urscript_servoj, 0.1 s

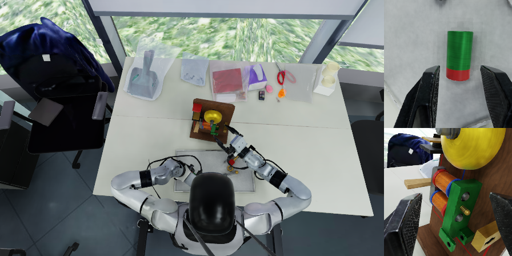R joints -50 -70 60 -19 57 -19 -4, 333 -47 199, 69 73 1, 71 -68 19, 60. L joints -55 76 -65 -46 -2 31 -50, 187 72 51, 7 -39 -92, -79 54 -29, 35. Camera -33 51 1038, 41 2 -91, 4 -100 -1
servoj([-0.8693, -1.2151, 1.0511, -0.3342, 0.9959, -0.3339, -0.0678]) # right
rq_move(74) # right
servoj([-0.9641, 1.3250, -1.1341, -0.7977, -0.0327, 0.5421, -0.8718]) # left
rq_move(150) # left

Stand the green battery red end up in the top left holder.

rq_move(72) # right
servoj([-0.9298, 1.2448, -1.2011, -0.6897, 0.0443, 0.4731, -0.8266]) # left
rq_move(146) # left
